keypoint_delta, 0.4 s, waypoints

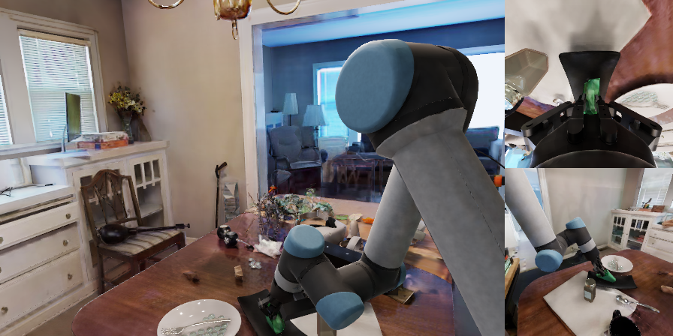R 45 521 763, -18 87 46, -93 0 -36, 16. Camera 595, -1 18 98, 100 3 0

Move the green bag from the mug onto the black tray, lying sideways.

R500502500527499513471499492
